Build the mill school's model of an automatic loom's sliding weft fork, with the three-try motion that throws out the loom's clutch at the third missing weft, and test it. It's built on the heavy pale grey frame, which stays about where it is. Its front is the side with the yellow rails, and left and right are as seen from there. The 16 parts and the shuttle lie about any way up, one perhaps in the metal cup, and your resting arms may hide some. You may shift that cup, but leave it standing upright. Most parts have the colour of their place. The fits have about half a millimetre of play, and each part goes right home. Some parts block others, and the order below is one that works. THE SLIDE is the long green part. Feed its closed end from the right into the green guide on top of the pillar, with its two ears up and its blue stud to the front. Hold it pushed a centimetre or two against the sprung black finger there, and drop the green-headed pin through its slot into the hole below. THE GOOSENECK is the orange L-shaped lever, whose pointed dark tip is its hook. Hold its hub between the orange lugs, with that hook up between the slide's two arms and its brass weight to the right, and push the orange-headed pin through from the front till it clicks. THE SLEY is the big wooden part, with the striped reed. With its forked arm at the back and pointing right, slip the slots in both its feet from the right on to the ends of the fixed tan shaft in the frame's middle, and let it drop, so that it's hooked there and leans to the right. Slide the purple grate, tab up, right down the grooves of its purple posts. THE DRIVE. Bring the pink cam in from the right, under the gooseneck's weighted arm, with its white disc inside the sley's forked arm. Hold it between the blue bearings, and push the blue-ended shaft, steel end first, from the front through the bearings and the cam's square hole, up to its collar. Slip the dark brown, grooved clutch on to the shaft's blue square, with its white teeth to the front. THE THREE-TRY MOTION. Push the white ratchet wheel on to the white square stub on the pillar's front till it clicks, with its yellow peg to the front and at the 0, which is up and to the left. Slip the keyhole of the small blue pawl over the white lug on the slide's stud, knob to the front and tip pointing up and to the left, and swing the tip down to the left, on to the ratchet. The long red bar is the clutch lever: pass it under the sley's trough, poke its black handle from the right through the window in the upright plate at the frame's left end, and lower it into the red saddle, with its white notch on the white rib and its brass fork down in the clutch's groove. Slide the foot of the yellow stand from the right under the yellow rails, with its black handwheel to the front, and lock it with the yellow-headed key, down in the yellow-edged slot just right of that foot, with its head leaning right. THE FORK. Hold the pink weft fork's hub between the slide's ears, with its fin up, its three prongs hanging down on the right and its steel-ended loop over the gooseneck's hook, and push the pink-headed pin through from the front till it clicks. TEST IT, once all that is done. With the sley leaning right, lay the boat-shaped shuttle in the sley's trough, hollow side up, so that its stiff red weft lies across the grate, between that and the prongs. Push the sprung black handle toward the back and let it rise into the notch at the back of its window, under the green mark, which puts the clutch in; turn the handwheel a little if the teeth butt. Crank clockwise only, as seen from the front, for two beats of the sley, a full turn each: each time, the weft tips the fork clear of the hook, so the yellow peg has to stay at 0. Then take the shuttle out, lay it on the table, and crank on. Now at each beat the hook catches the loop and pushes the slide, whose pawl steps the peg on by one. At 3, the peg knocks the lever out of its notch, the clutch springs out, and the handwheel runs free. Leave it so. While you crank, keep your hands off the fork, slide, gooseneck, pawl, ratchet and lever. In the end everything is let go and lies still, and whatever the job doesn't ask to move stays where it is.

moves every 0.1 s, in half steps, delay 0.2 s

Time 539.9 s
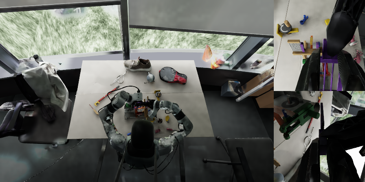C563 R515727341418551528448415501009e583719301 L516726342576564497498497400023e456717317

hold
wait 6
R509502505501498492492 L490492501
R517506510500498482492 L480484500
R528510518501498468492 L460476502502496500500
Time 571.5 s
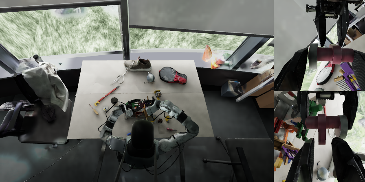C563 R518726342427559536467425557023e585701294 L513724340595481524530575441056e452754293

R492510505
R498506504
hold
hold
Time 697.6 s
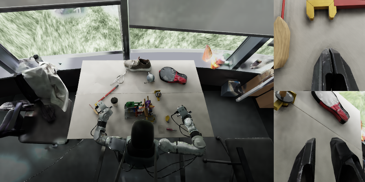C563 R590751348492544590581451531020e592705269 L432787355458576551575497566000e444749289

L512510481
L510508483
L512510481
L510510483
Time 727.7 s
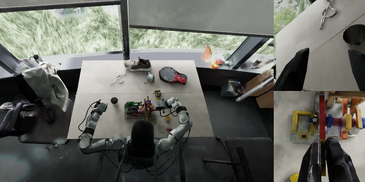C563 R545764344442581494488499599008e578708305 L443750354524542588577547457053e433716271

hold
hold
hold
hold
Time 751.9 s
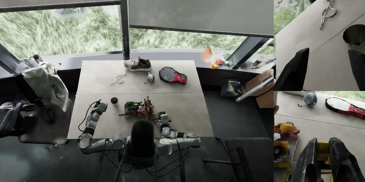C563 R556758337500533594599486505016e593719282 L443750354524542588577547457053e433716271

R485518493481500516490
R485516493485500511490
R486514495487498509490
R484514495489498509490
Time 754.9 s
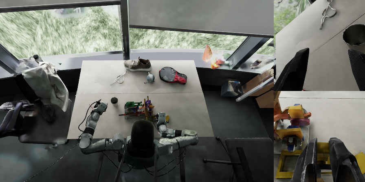C563 R550766337497551586600499504016e591723286 L443750354524542588577547457053e433716271

R488500501
R486500501
R484498501
R482498502
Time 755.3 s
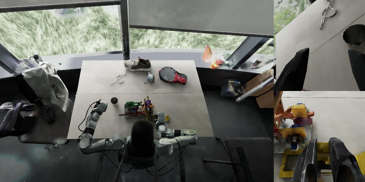C563 R548766336497551586600499504016e590725287 L443750354524542588577547457053e433716271

R484498499
R482498500500498502490
R480498500
R480498500
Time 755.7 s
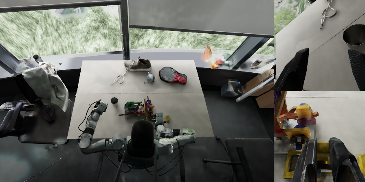C563 R546766336497551586600499504016e589727289 L443750354524542588577547457053e433716271

R482498502
R482498502
R482498500502498502490
R484498499
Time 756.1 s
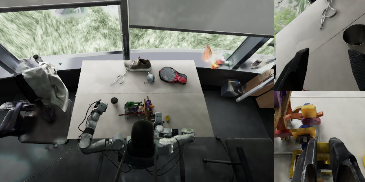C563 R543766336496551586600500505016e588729291 L443750354524542588577547457053e433716271

R482498502
R482500502
R480500502
R478496502498496498490
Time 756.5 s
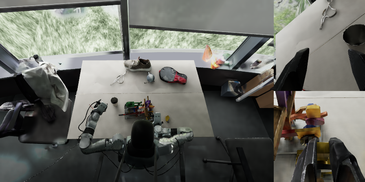C563 R542766336497551586600500503016e587730293 L443750354524542588577547457053e433716271

R500500500500500500490
R500500500500500500490
hold
R496500500
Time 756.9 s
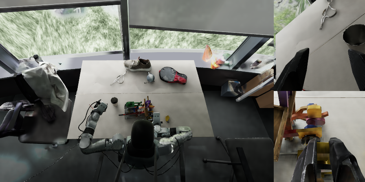C563 R541766336498551586600500502016e586731294 L443750354524542588577547457053e433716271

R494500501
R494500501
R496500500500498500514
R496500500500498500510
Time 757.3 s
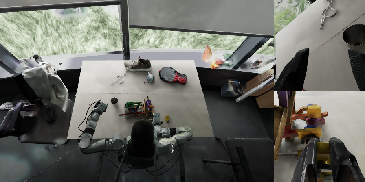C563 R541766336499551586600499502016e586732294 L443750354524542588577547457053e433716271

R498500500500500500507
hold
hold
hold
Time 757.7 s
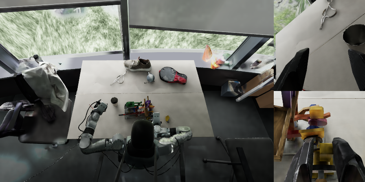C563 R540766336497550586600500503025e586732294 L443750354524542588577547457053e433716271

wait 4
R501494488
R500488478
R499480466502496500500
R503478462502494500500
R515480468506484501500
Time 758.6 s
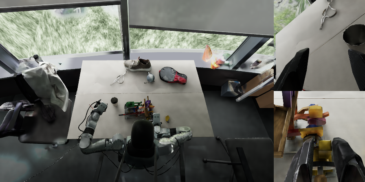C563 R540764333498550586600499503025e587730292 L443750354524542588577547457053e433716271

R524484478510474501500
R533488487512466501500
R529490491512458503500
R536494497508456501500
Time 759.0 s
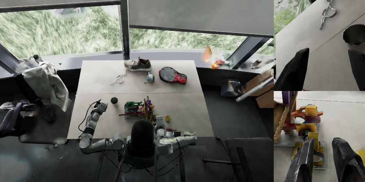C563 R546761330488546588599497515025e591722283 L443750354524542588577547457053e433716271

R536498499506452499500
R536504499502454496500
R540508500497456494500
R538512503493458493500
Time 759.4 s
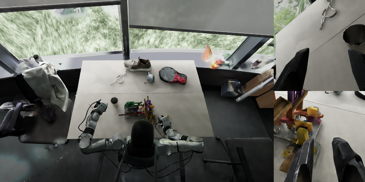C563 R552760330468542585592494538025e593710274 L443750354524542588577547457053e433716271

R539514505491458491500
R533516507487460491475
R531520507481464490475
R521526508475466492489
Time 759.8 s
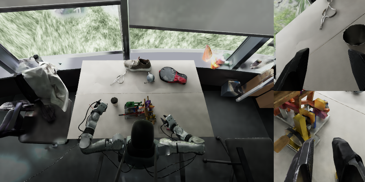C563 R557763330445548568575493566012e592707272 L443750354524542588577547457053e433716271

R515528509471468495500
R509532511468472497500
R505534512466476497500
R497536512464480501500
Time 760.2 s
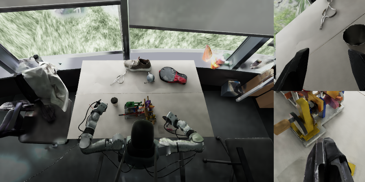C563 R557768330433559544557503582000e592711277 L443750354524542588577547457053e433716271

R491536513462484503500
R485534513463488507500
R483528514467492509500e486544543
R489520513475498508500e487538531
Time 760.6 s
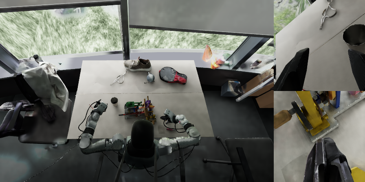C563 R553776331426565518543525587000e591717286 L443750354524542588577547457053e433716271

R491510515485500507500
R491504515489502507500
R489504511491502507500
R489500511493502507500
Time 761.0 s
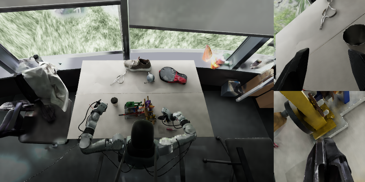C563 R549781331423563506538539584000e589723292 L443750354524542588577547457053e433716271

R489498513495502507500
R489500513495502507500
R489500513494502505500
R493498511496504504500
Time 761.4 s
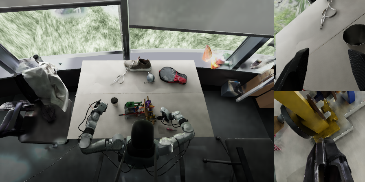C563 R547782331421561501536545582000e587726294 L443750354524542588577547457053e433716271

R497496510
R501494510
R501494508
R503494508
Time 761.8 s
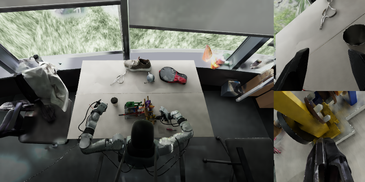C563 R545783331420560500535547581000e586727295 L443750354524542588577547457053e433716271

R503494508
R503494508
R501496506
R500496504
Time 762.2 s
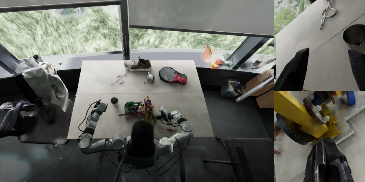C563 R545783332420560501536547580000e586727295 L443750354524542588577547457053e433716271

R500496504
R500496502
hold
hold
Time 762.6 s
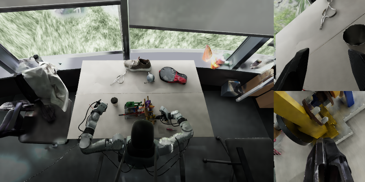C563 R545782332420560501536547580000e586727295 L443750354524542588577547457053e433716271

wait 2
R496500502
R490500503
R488500501
R484500497502500500500
R482500498
R482500498
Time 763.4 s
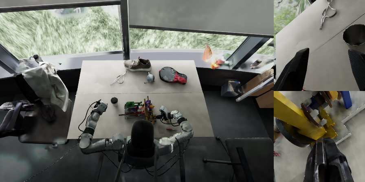C563 R545782333420560503538546580000e586726295 L443750354524542588577547457053e433716271

R484500499
R484500497
R484500497
R482500498
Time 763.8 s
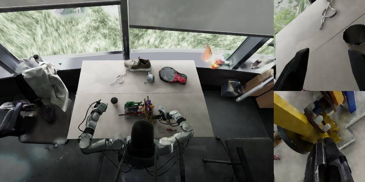C563 R543782333421561503538545581000e586726296 L443750354524542588577547457053e433716271

R482500498
R482500498
R480498496498496504500
R478494496499494506500
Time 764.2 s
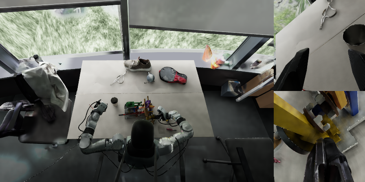C563 R541782333421561504539545580000e586726296 L443750354524542588577547457053e433716271

R480494496499494506500
R486496497
R488498497
R488498497
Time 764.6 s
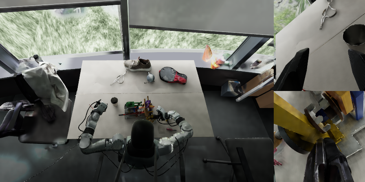C563 R539782333420560502537546581000e586726296 L443750354524542588577547457053e433716271

R488498497
R488498497
R488498497
R488498497
R488498497
R502498498
R514498499500498502500
R538496499506504499500
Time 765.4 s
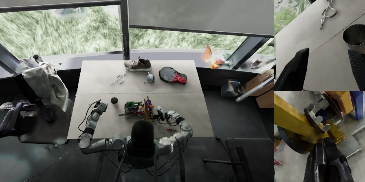C563 R539782333420560502537546581000e586726296 L443750354524542588577547457053e433716271

R560496499512512495500
R570490492517522492530
R561482486524528494530
R553480481526532494521
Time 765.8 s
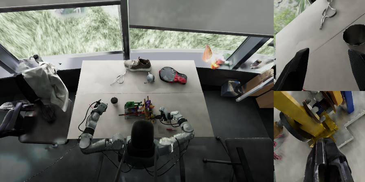C563 R546780333420559508540543581005e588725293 L443750354524542588577547457053e433716271

R547480482528534493500
R546486480527534491500
R550490479525536492500
R554500475525536490500
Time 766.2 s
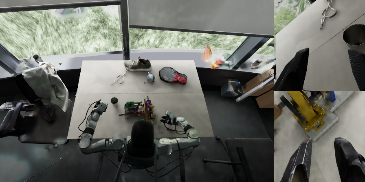C563 R558777329428560535560527576030e593718281 L443750354524542588577547457053e433716271

R558508471523536488500
R554512471521532488500
R548516472517526488500
R542518472513522491500
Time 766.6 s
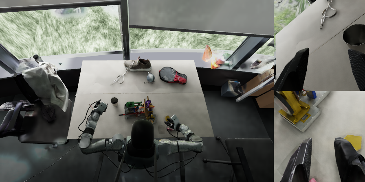C563 R567777325442556559576513564030e594715274 L443750354524542588577547457053e433716271

R532516477507514491500
R526520482505512491500
R522524482503510492500
R520526480501510494500
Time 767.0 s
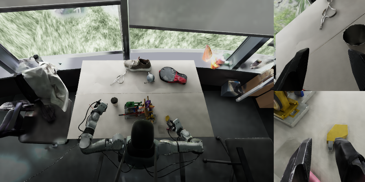C563 R571778324450552569583505556030e594716273 L443750354524542588577547457053e433716271

R520524482499510494500
R520524482499510494500
R520526480499510492500
R518524478499508492500
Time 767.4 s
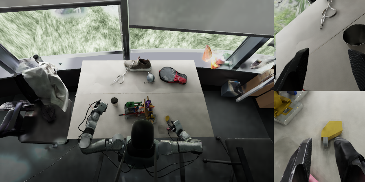C563 R573780324455549574586502551030e594719272 L443750354524542588577547457053e433716271

R512518479497504494500
R510514479494502497500
R508514479494500497500
R508514479492500497500
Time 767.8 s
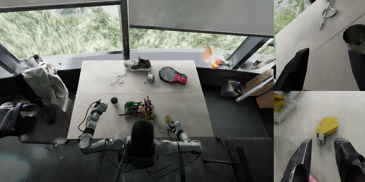C563 R575782324458548577588499548030e594721272 L443750354524542588577547457053e433716271

R508514481492500497500
R506514479492500497500
R507510485494500497500
R505506489
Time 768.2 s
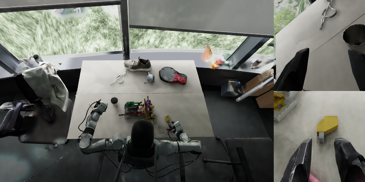C563 R575782323458549577588500548030e594721272 L443750354524542588577547457053e433716271

R503504494
R502502496
hold
hold
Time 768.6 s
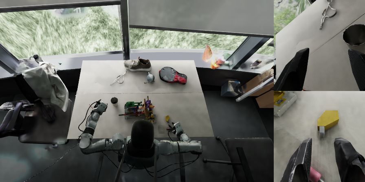C563 R576783321459551576588500548030e594721272 L443750354524542588577547457053e433716271

hold
R495506511500502500500
R490512521
R490512519
R488510519
R490508521
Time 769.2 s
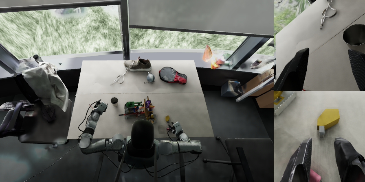C563 R575785323459552575588500547030e594722273 L443750354524542588577547457053e433716271

R488506523
R490506521
R491504517
R491504517
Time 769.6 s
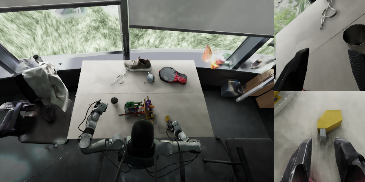C563 R573787325460552575588500547030e594724274 L443750354524542588577547457053e433716271

R492502519
R492502519
R493500515
R495498511
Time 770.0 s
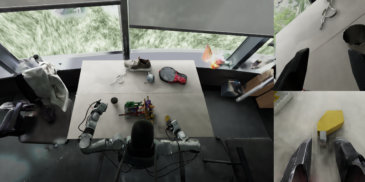C563 R572788326460553575588500547030e593725274 L443750354524542588577547457053e433716271

R495496511
R495496511
R495496509
R495496509
R497496506
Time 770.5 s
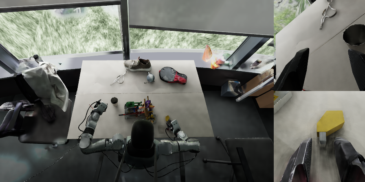C563 R572788327460553575588500547030e593726275 L443750354524542588577547457053e433716271

R498496504
hold
hold
hold
